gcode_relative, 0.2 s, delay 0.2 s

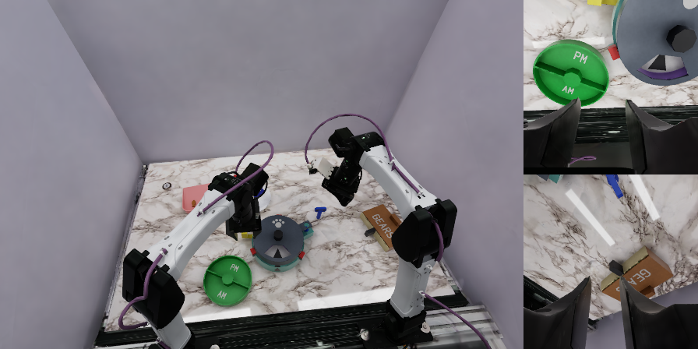R 361 -226 189, 11 12 -99, 84 -54 3, 30. L 267 103 189, 25 -3 -97, -2 -100 2, 47. Camera -100 73 882, 65 -4 -76, -9 -100 -2

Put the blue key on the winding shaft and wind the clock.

T1 G91 G1 X12.1 Y13.6 Z-29.0 A-2.1 B0.6 C7.8 S29.5
T2 G91 G1 X-12.2 Y56.4 Z3.6 A0.2 B-2.0 C3.8 S47.6
